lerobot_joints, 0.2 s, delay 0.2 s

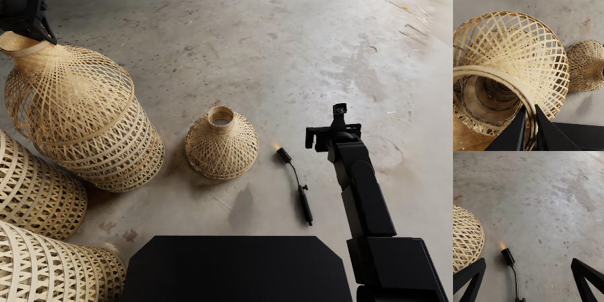R joints -5 9 -1 -86 0 0 34, 600 -287 369, 83 -11 -54, -2 -99 17, 99. L joints 91 -48 -104 51 103 8 -65, 710 468 593, 26 0 -97, 12 -99 3, 10. Torso joints 260. Base. Camera 220 26 888, 50 0 -87, 0 -100 0
{"right_j1.pos": -4.6, "right_j2.pos": 9.4, "right_j3.pos": -1.0, "right_j4.pos": -85.9, "right_j5.pos": 0.3, "right_j6.pos": 0.5, "right_j7.pos": 33.9, "right_grip.pos": 99, "left_j1.pos": 90.5, "left_j2.pos": -47.9, "left_j3.pos": -104.3, "left_j4.pos": 50.5, "left_j5.pos": 102.6, "left_j6.pos": 8.2, "left_j7.pos": -64.5, "left_grip.pos": 10, "t1.pos": 260.0, "forward.pos": 0.0, "left.pos": 0.0, "turn_left.pos": 0.0}

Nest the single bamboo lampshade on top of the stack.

{"right_j1.pos": -4.6, "right_j2.pos": 9.4, "right_j3.pos": -1.0, "right_j4.pos": -85.9, "right_j5.pos": 0.3, "right_j6.pos": 0.5, "right_j7.pos": 33.9, "right_grip.pos": 99, "left_j1.pos": 87.6, "left_j2.pos": -48.0, "left_j3.pos": -104.3, "left_j4.pos": 49.7, "left_j5.pos": 103.2, "left_j6.pos": 6.3, "left_j7.pos": -63.0, "left_grip.pos": 3, "t1.pos": 260.0, "forward.pos": 0.0, "left.pos": 0.0, "turn_left.pos": 0.0}
